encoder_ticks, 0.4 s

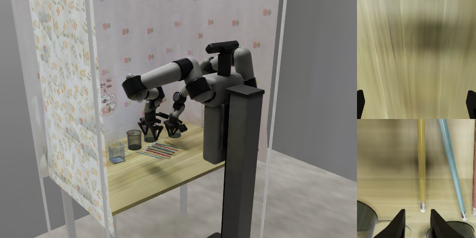R joints -76 6 -117 -52 -36 -24 -20, 480 -102 65, 21 0 -98, -4 100 -1, 22. L joints -53 73 -74 -141 -7 59 -59, 308 178 188, -1 1 -100, -100 1 1, 89. Camera -1003 1124 866, 71 -62 -34, -65 -76 0
1186,2117,715,1460,1643,1773,1825,22,1440,2875,1208,444,1969,2715,1382,89

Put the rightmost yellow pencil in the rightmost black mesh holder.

1256,2099,749,1518,1558,1760,1848,21,1440,2875,1208,444,1969,2715,1382,89
